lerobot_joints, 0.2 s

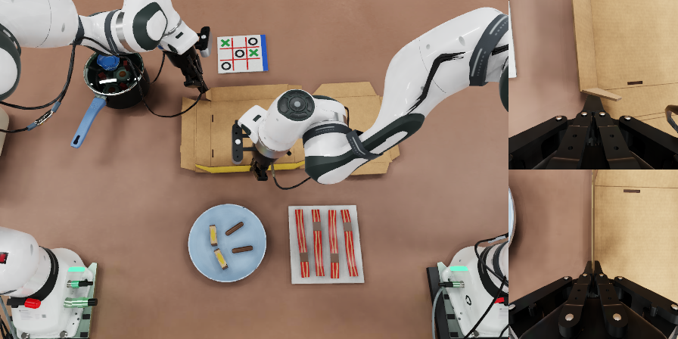R joints 15 42 43 -119 -51 157 0, 288 29 30, 2 25 -97, 100 5 3, 4. L joints -6 40 -24 -103 -11 134 73, 529 177 45, -25 -32 -91, -97 4 25, 0. Camera -108 16 1032, 36 1 -93, 0 -100 -1
{"right_j1.pos": 14.9, "right_j2.pos": 42.1, "right_j3.pos": 42.9, "right_j4.pos": -119.0, "right_j5.pos": -50.7, "right_j6.pos": 156.7, "right_j7.pos": 0.3, "right_grip.pos": 4, "left_j1.pos": -5.8, "left_j2.pos": 40.4, "left_j3.pos": -23.8, "left_j4.pos": -103.3, "left_j5.pos": -11.3, "left_j6.pos": 134.4, "left_j7.pos": 73.4, "left_grip.pos": 0}

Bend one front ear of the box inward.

{"right_j1.pos": 14.7, "right_j2.pos": 41.8, "right_j3.pos": 43.1, "right_j4.pos": -119.3, "right_j5.pos": -50.7, "right_j6.pos": 156.6, "right_j7.pos": 0.2, "right_grip.pos": 0, "left_j1.pos": -4.3, "left_j2.pos": 29.2, "left_j3.pos": -26.6, "left_j4.pos": -116.0, "left_j5.pos": -15.2, "left_j6.pos": 136.3, "left_j7.pos": 72.9, "left_grip.pos": 0}
